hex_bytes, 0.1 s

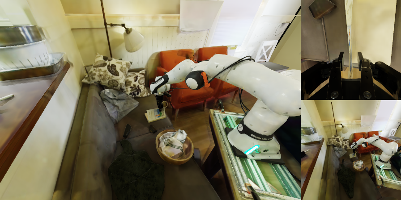R 101 786 846, 4 95 -30, -27 30 92, 28. Camera 900, 0 61 79, 100 0 0

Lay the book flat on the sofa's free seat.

7F98017FD800800800AB6
